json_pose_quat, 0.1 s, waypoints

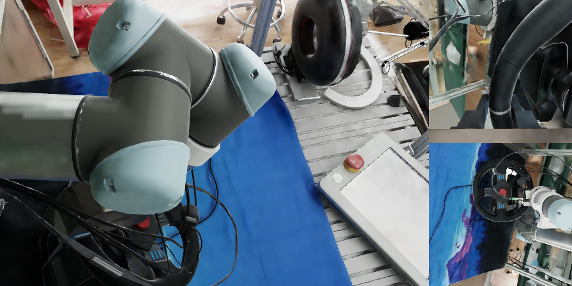R 344 -102 252, -69 -19 -69, 67 20 -72, 28. Camera 478 -263 830, 17 42 -89, 97 -24 7
{"arm": {"position": [0.344, -0.102, 0.252], "rotation": [0.240, -0.552, -0.736, 0.309], "gripper": 0.028}}

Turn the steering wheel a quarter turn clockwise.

{"arm": {"position": [0.338, -0.085, 0.252], "rotation": [0.216, -0.605, -0.695, 0.325], "gripper": 0.018}}
